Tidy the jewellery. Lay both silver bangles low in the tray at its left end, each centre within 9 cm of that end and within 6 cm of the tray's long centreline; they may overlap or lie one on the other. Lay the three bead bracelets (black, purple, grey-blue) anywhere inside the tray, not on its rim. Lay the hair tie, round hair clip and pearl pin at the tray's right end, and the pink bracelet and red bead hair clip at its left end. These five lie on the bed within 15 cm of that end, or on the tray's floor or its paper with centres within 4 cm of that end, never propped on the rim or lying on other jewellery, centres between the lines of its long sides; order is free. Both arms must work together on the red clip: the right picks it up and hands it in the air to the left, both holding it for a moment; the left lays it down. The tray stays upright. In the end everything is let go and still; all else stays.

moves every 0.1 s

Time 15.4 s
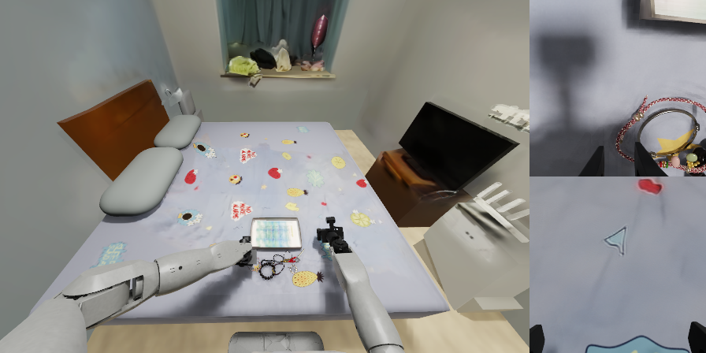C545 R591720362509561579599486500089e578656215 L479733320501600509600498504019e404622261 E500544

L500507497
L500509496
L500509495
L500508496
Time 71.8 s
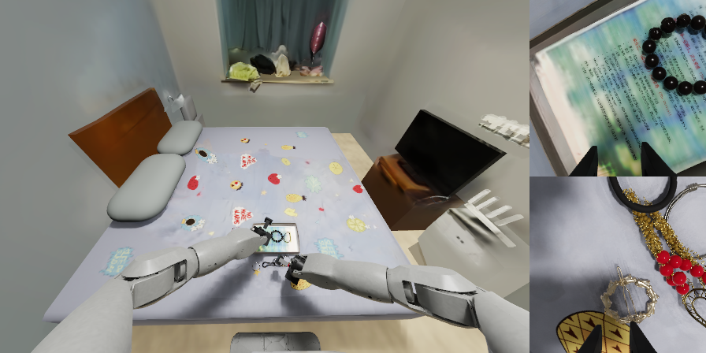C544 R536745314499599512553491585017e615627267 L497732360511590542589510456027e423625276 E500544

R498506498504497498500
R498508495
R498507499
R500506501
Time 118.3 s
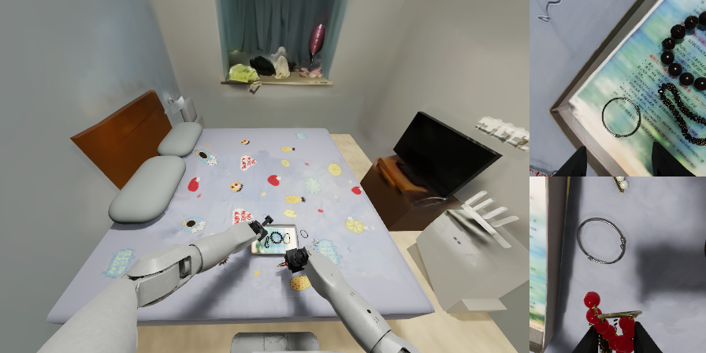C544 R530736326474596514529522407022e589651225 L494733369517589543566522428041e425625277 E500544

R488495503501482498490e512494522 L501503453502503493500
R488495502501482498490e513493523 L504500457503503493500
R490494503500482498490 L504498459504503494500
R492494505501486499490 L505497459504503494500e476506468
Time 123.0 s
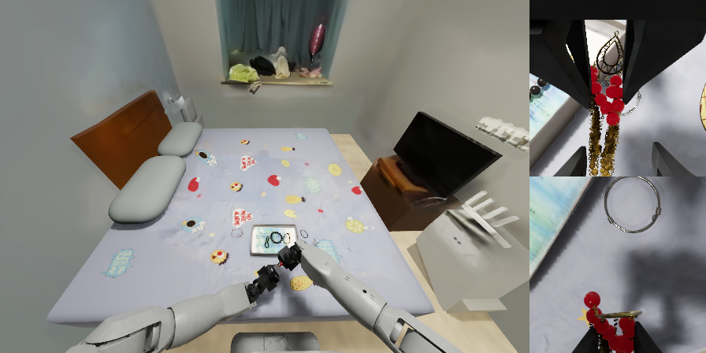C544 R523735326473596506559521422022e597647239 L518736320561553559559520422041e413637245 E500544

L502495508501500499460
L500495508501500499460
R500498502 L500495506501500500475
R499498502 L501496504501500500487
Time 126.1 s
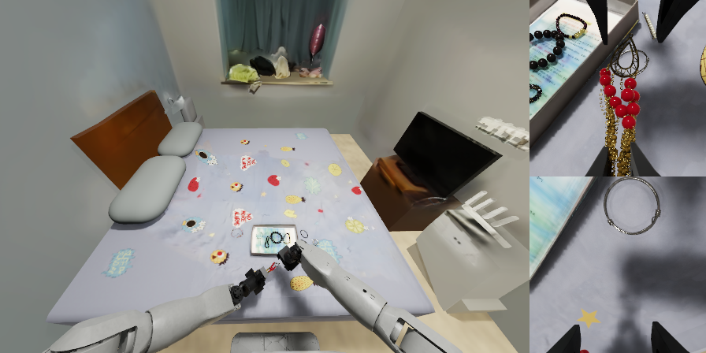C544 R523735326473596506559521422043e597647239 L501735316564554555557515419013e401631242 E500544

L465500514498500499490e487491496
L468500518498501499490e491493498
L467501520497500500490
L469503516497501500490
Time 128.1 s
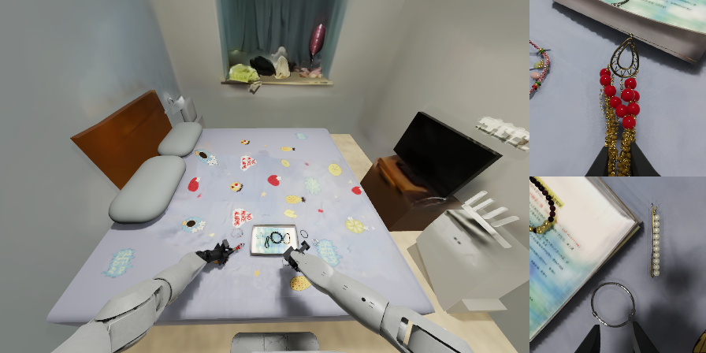C544 R539738333507594535567521429019e602644242 L454752349568559543553500415014e416633258 E500544

R522509507501499491500 L506502504500500499520
R522512508495500494500e500494518 L501497503501500499516
R521512511490500497500e497493524 L495497503
R514509513494500499500 L497488502
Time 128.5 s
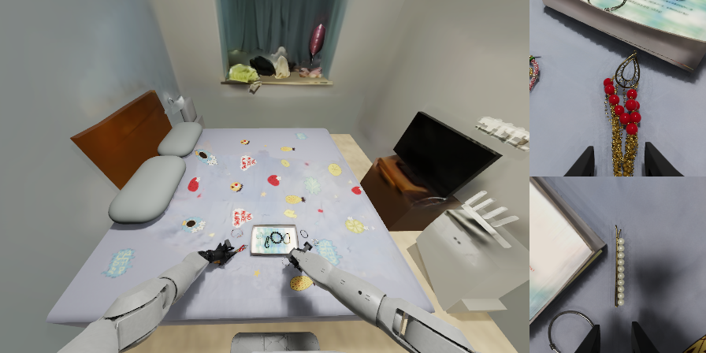C544 R547745334514595527570510429019e602643246 L456751350569559543553500415031e418634259 E500544

R508508512 L499480501
R501509503 L497476499
R496510496 L494480497
R495507496e498497507 L495484497
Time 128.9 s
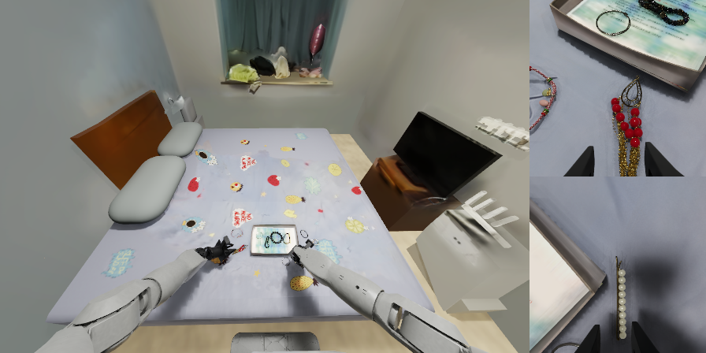C544 R549748336514595527569510428019e601643248 L455743351569558543553500415031e408629256 E500544

R497505498e500496509 L498488497
R501502502 L499492498
R503498507 L501494498e495499493
R502497504 L502493498e495499493
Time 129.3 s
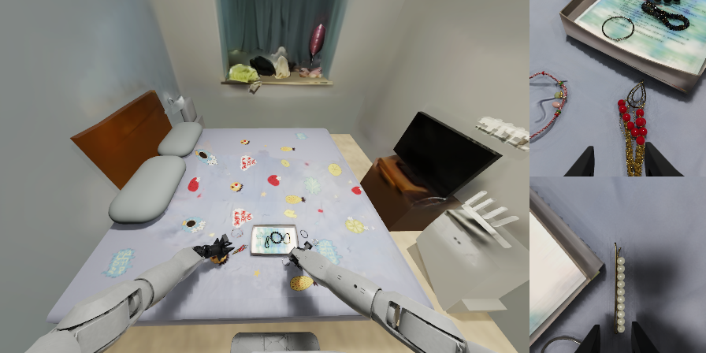C544 R548749335514595526570509429019e601642250 L454738352569558544553501415031e403627255 E500544

L502493497
Re503495508 L501498490
Re504494509 L499498491
R502497504 L497500493
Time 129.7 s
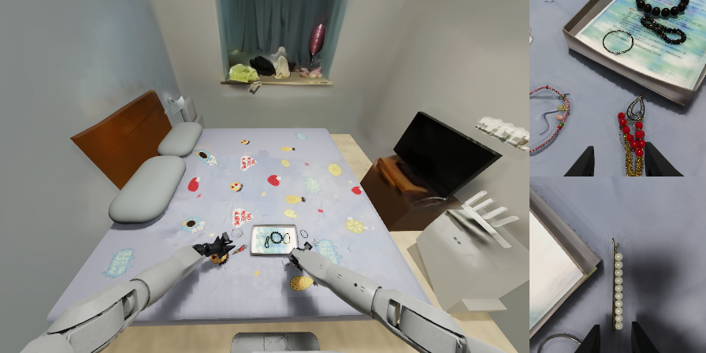C544 R547750335514596526570509429019e601641251 L455735352569558544553501415031e401626254 E500544

R502498503 L499501494
L500503494
L502503494
L502503494
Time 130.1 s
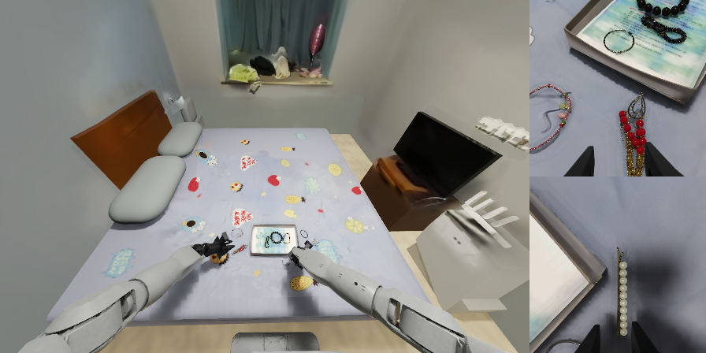C544 R548749336514595527569510429019e602641252 L454735352569558544553501415031e401626254 E500544

L502503494
L501502495
L501501497
hold
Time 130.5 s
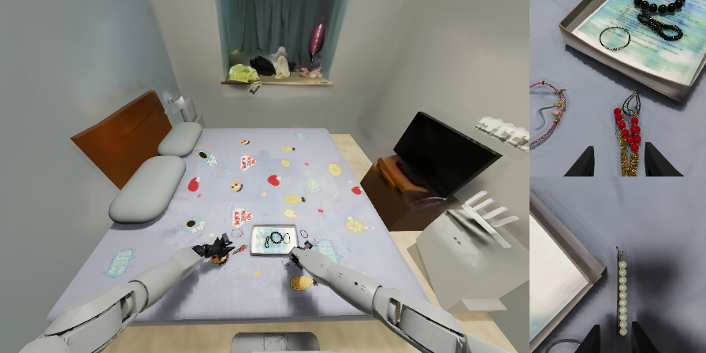C544 R548749336514595526569509429019e602641252 L455736351569558543553501415031e401626253 E500544

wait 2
R499501498498500499500
R497503497
R497503498498499499500
R496504498
R495505499e497497507
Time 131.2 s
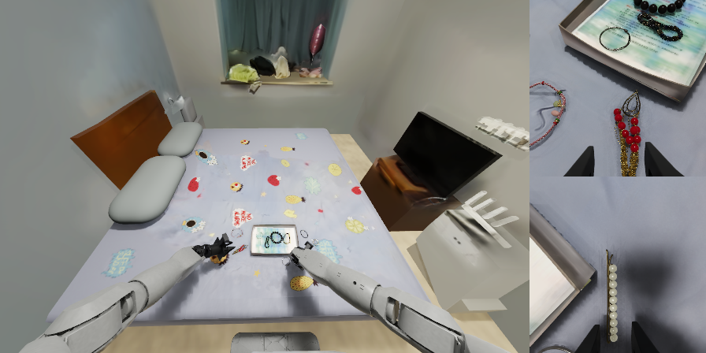C544 R549751335515596524570507429019e601641253 L455736351569558543553501415031e401626253 E500544

R496507499e497497508
R498505502
R499504504
R497505502
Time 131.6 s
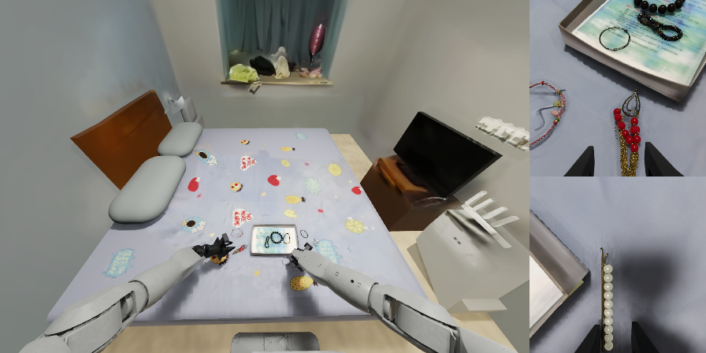C544 R549754334516596524570506429019e600641255 L455736351569558543553501415031e401626253 E500544

R496506500
R496507500
R496507499
R496507499e495498505
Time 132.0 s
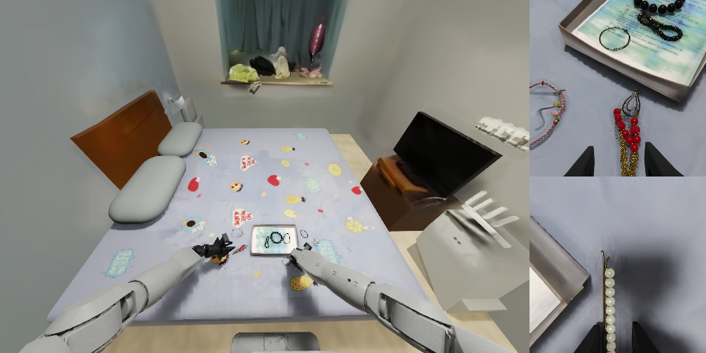C544 R549756335517596523569505428020e598641255 L455736351569558543553501415031e401626253 E500544

R500500500500500500500
R500500500
R499502498
R500501496
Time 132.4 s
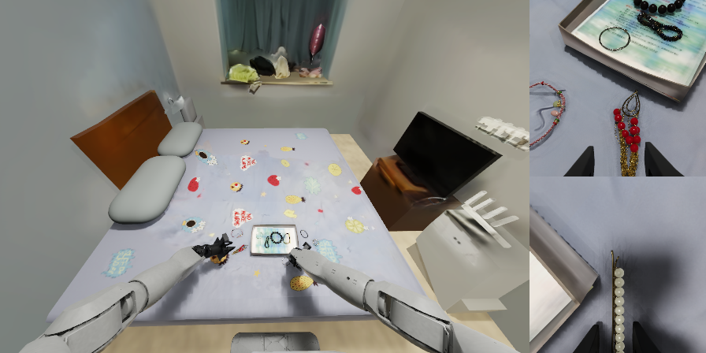C544 R548756336516596524570507429021e598640257 L455736351569558543553501415031e401626253 E500544

R499501496
R499503496
R500504497
R500504497499500499486
R502503496499500499486
R500503499500500501495
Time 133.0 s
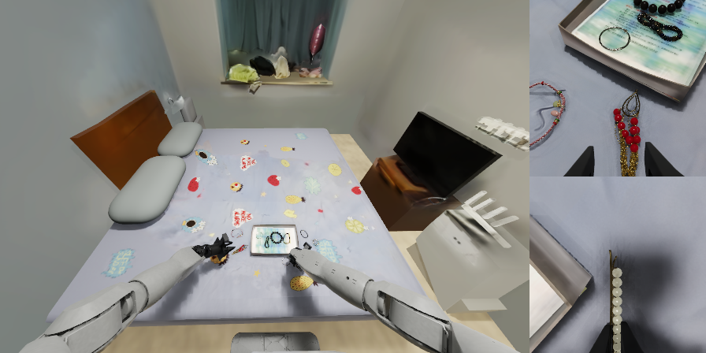C544 R549756335517596523569505428007e597640257 L455736351569558543553501415031e401626253 E500544

R500503498
R499503498
R500503499
R499497499500500500506
R500492499
R499481499505500501500
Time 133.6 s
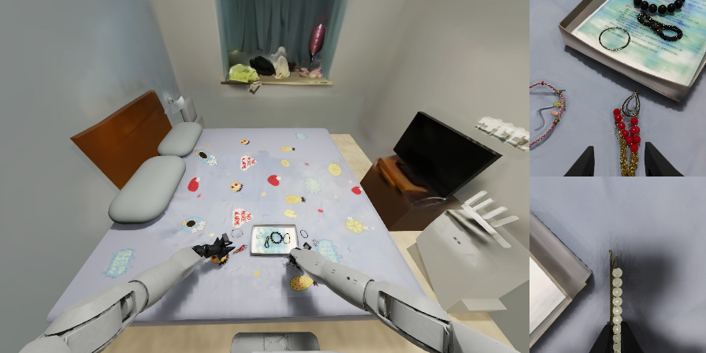C544 R548754335517596524569506428007e599640256 L455736351569558543553501415031e401626253 E500544

R499472501510500502500
R503469501513499502500
R505470500513499502500
R505475499511500502500
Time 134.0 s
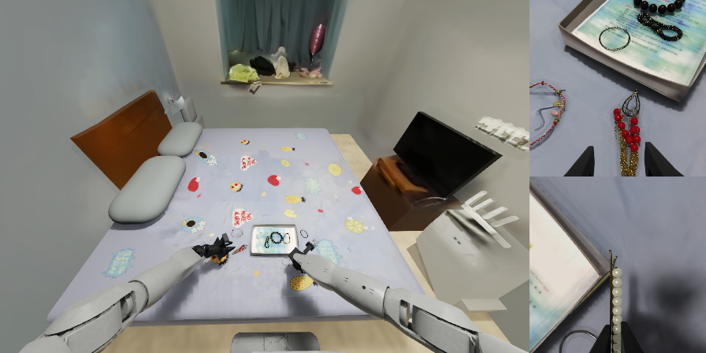C544 R548743335514591539568520430007e609638252 L455736351569558543553501415031e401626253 E500544

R502479499509500501500
R501488500505499501500e511494500
R499495501e505495504
R500497503
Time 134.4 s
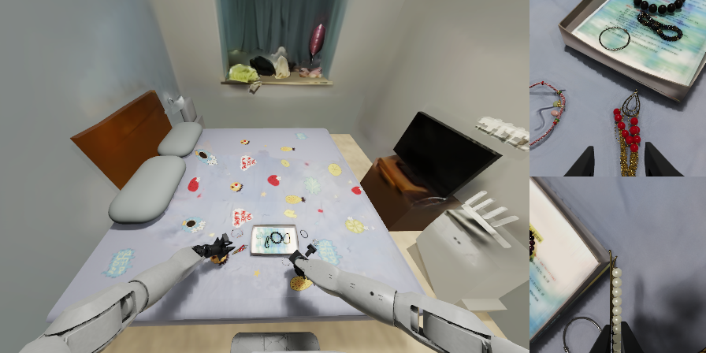C544 R548740333512589544569524432007e614637250 L455736351569558543553501415031e401626253 E500544

R501495506
R501496506
R501497505
R500498503
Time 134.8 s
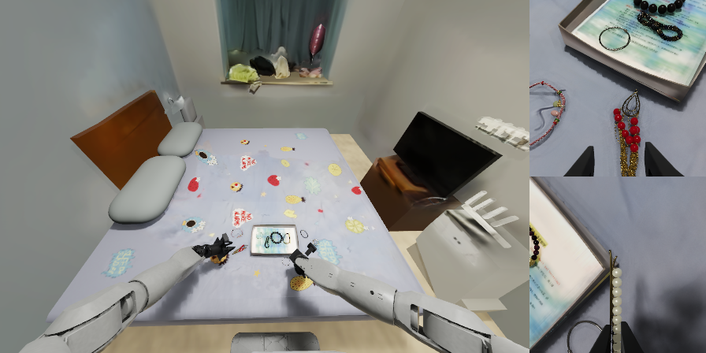C544 R548740334512589545569525432007e614636251 L455736351569558543553501415031e401626253 E500544

R499498502
R499498501
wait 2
R507499508497496499500
R513499515494492499500
R521497524492490500500 L509500498496499502485
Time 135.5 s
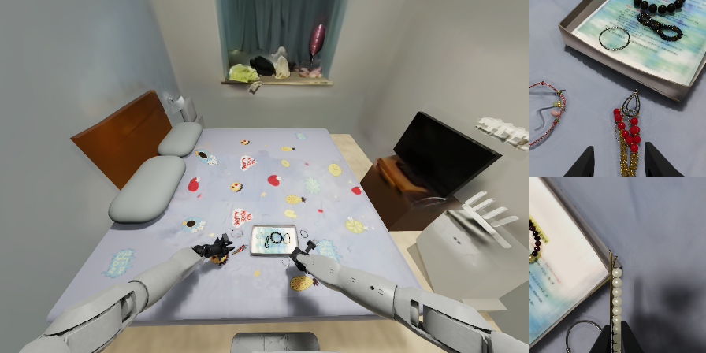C544 R549740337508591540575521437007e615635253 L455737350568559543553500415028e401626253 E500544

R527496529492489500500 L518500496493497504485
R528497528491487500500 L530498495491496504492
R525499526491486500500 L534497496490495505500
R520505522492488500500 L536497496490495505500
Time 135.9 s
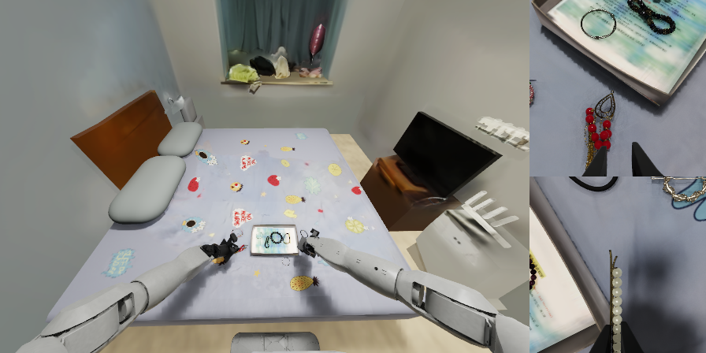C544 R559739348501596529585515450007e617630261 L464738347560571538560493420016e400626253 E500544

R517513518493490501500 L538496497491495505500
R511523510496495500500 L539496498491495505500
R500531501 L539495498491494505500
R493530495 L539494500491494505500e519511503
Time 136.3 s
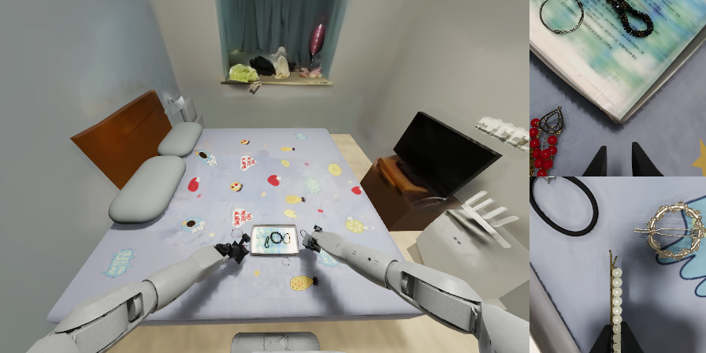C544 R566748354500597525588512453007e612629266 L477740343549581531568487428016e404628254 E500544

R490526493 L540494500491494505500e522512503
R494514496499499500514 L540496500492493505500
R497505497500499500514 L542502489490494505500
R498501497500499500509 L541501490491493506500
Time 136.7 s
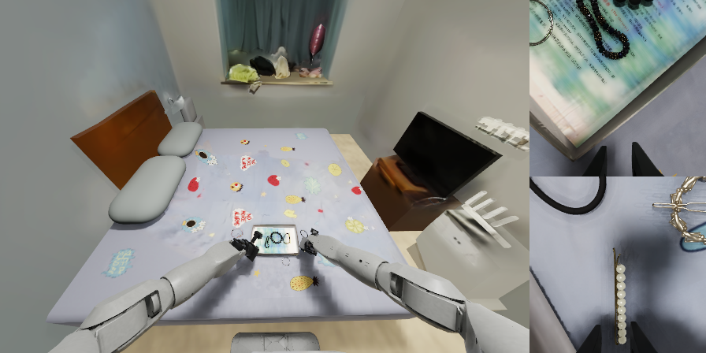C544 R563753352498597525588513454018e607631266 L490739343537589525576486437016e414633256 E500544

R501501498 L541498493491493506500
R501489498502500499500 L541498493491493505500
R501478498505500498500 L541499493492493505500
R503470497508500498500e528495483 L541500492492492506500
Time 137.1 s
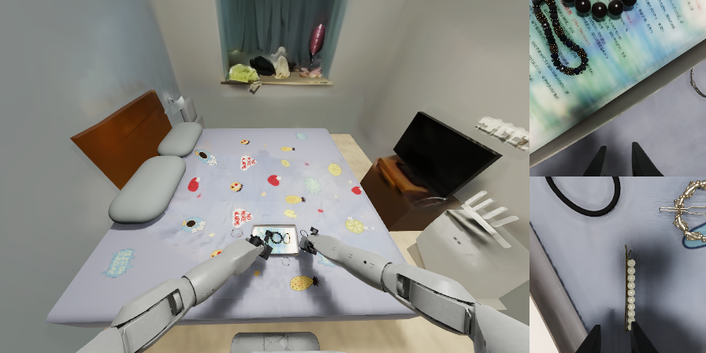C544 R562746353500595530588515455019e612630264 L504739341526595518584487448016e427638257 E500544

R508467495509500498500e531494480 L540502490492492507500
R515473484509500498500 L543501489492492506500
R522479478509500497500 L543501489492493506500e545506507
R528486474509500497500 L543501489492492507500e546502510
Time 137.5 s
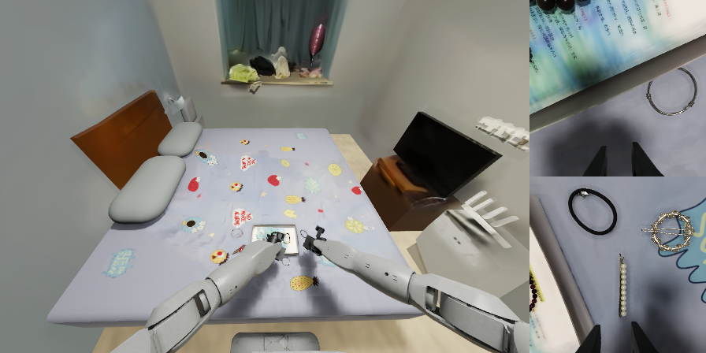C544 R567734350502590544588519457019e625627256 L519741335513599509591492460016e445643257 E500544

R530491472508500497500 L540499494493492508500
R531494471507500497500 L539496503496492507500
R528495473507500498500 L541498500496493505500
R518497482504500499500 L530501495497496502500e527494512
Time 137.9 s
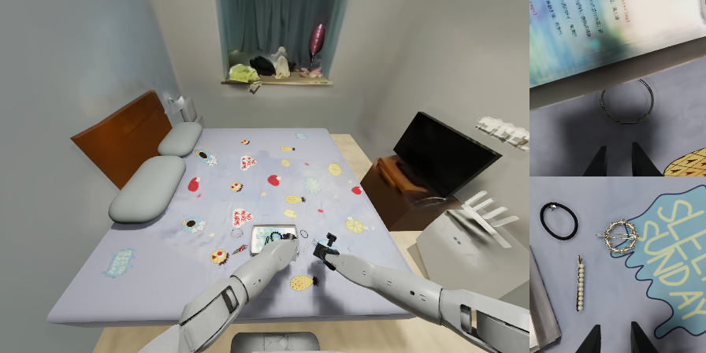C544 R578732341505584554588521458019e636623248 L532742333502600502595499470016e463644259 E500544

R514498486503500499500 L522504498501499499500e510492514
R511497489503499499500 L510506507504500498500
R506496490503499500500 L502506515505499500500
R504498492 L505502510504499499500
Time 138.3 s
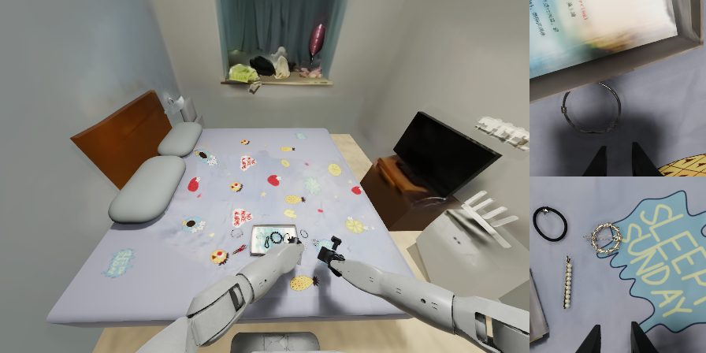C544 R582730338506582557589522460019e639621244 L536746332503600505596499471016e466642261 E500544

R504501494 L506502505
R501501497 L508503504e502493513
R499500498 L505505504e502492515
R498500498 L500500511
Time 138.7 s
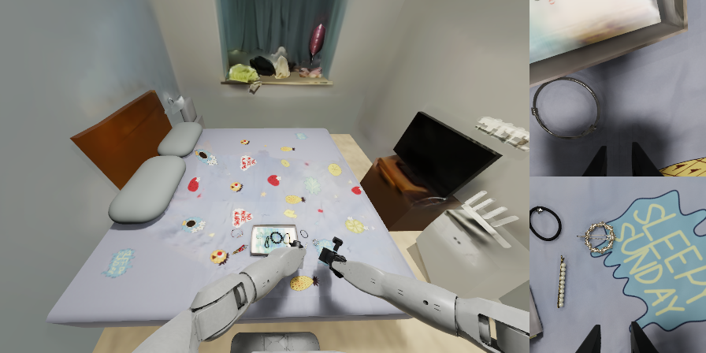C544 R583730337506582557589522459019e640621244 L539750329504600505595497470016e467641263 E500544

R498500498 L498497515
R499500498 L500500511
L501503507
L502502506e503493510
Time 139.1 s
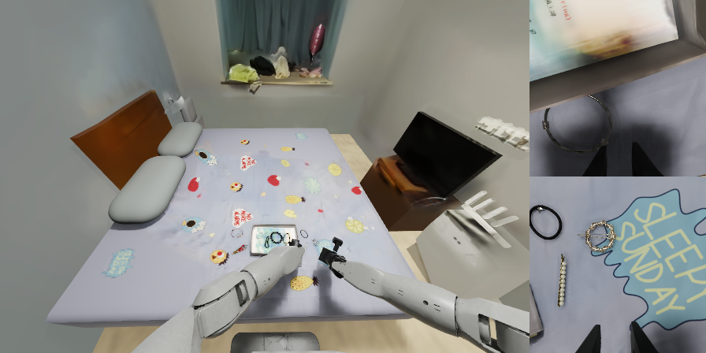C544 R583730337506582557589522460019e640621244 L538752330504600505596498471016e468641264 E500544

L502498507e500494510
L501494512
L500493513
L500494510
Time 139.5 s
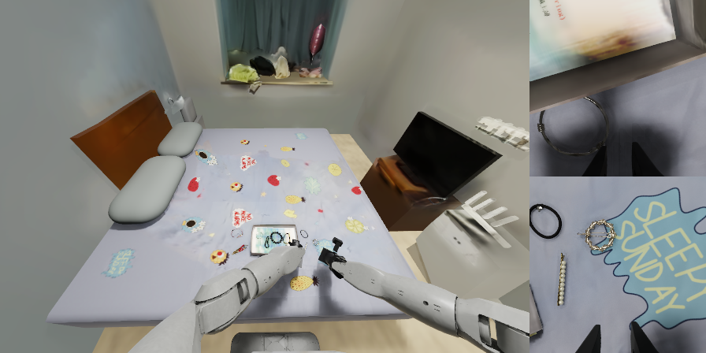C544 R582730337506582557589522460019e640621243 L538752331504600506596498471016e469640266 E500544

L500495508
L500495507
L500496506
L500497505
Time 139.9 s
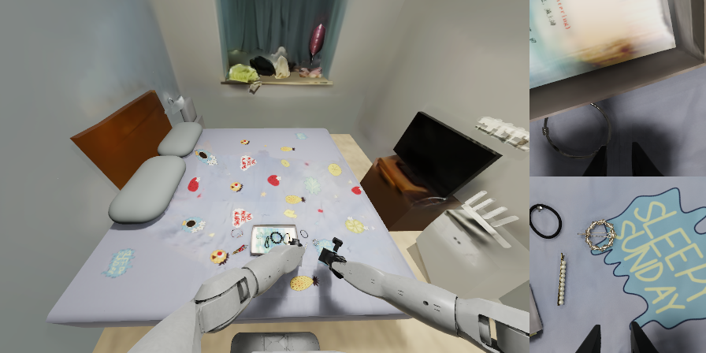C544 R582730337506582557589522460019e640621243 L539751332504600506596498471016e469639267 E500544

L500499502
hold
hold
hold
L499501500
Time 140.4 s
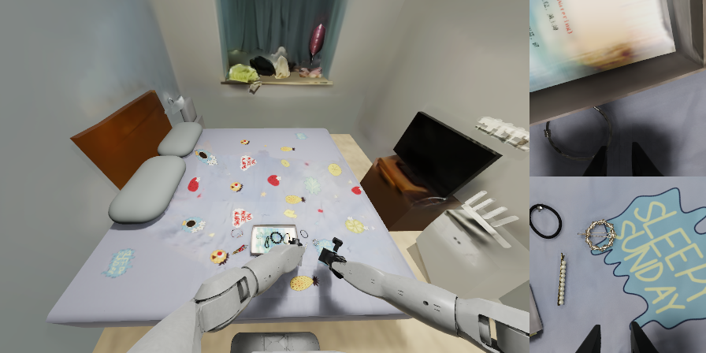C544 R582730337506582557589522460019e640621243 L539751333504600507596498471016e469639267 E500544

L497502500
L496502501501501500500
L495502501
L496505500
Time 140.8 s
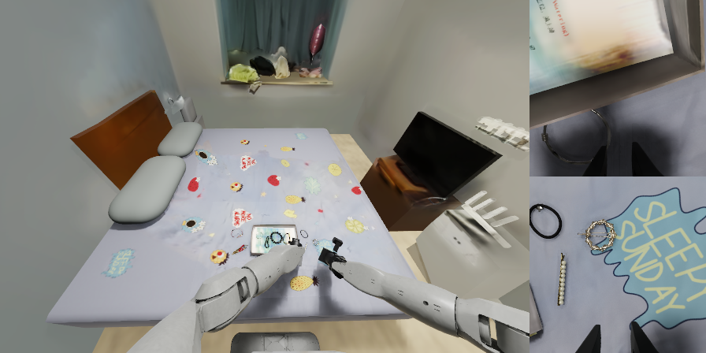C544 R582730337506582557589522460019e640621243 L539752333505600507595497470016e469639267 E500544

L497507501e501495507
L497505500e500495508
L498502503
L500502505
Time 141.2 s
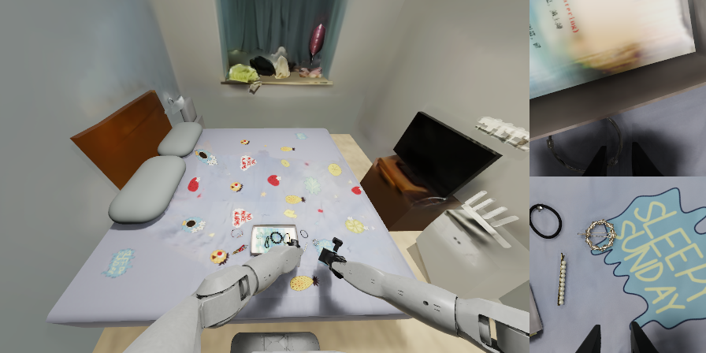C544 R582730337506582557589522460019e640621243 L537755333504600507596498470016e469638269 E500544

L501502502
L501504499
L501506499
L500504499
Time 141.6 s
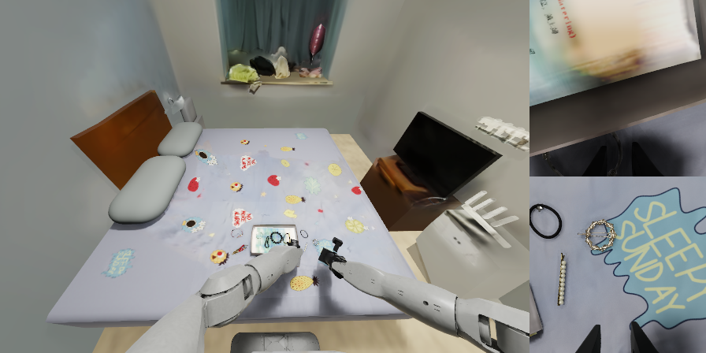C544 R582730337506582557589522460019e640621243 L537756333505600507596498470016e471638269 E500544

L500504500
L500506499
L500500500
L500500500500500500500
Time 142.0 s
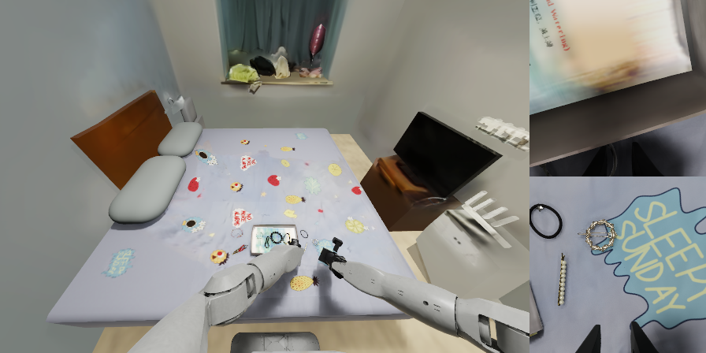C544 R582730337506582557589522460019e640621243 L538756334505600508595498470016e473637269 E500544

L499501497
L499502496
L499501498
L498501498
L497504498
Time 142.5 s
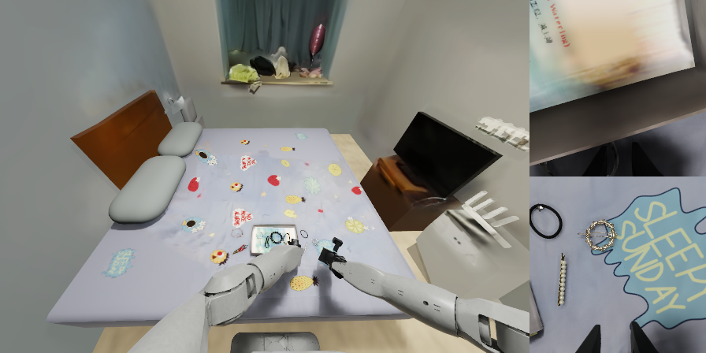C544 R582730337506582557589522460019e640621243 L538757334504600507595498470016e474637270 E500544

L498506498
L498505498500500500484
L499504499501499500484
L502503497
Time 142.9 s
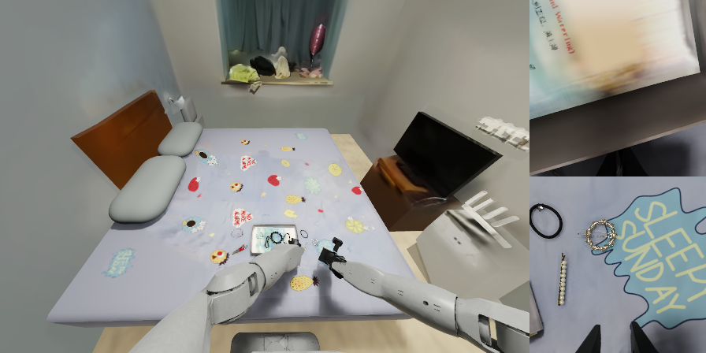C544 R582730337506582557589522460019e640621243 L538757335503600507595499469004e475637270 E500544

L501503497
L500503497
L500498497
L500493497
L500484496503500497496
